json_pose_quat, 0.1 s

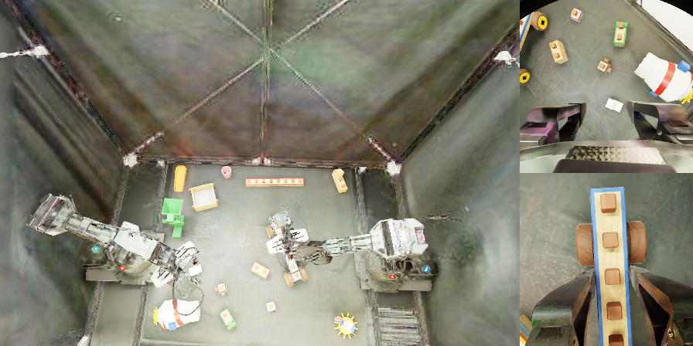R 91 -78 67, 47 18 -86, 37 -93 1, 31. L -74 223 228, -9 -29 -95, -69 71 -15, 51. Camera -219 11 1244, 44 0 -90, 3 -100 2
{"right": {"position": [0.091, -0.078, 0.067], "rotation": [0.046, -0.947, -0.185, -0.259], "gripper": 0.031}, "left": {"position": [-0.074, 0.223, 0.228], "rotation": [0.098, 0.364, -0.919, 0.119], "gripper": 0.051}}

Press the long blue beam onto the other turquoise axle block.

{"right": {"position": [0.092, -0.078, 0.064], "rotation": [0.041, -0.948, -0.181, -0.258], "gripper": 0.000}, "left": {"rotation": [0.097, 0.364, -0.919, 0.119], "gripper": 0.052}}
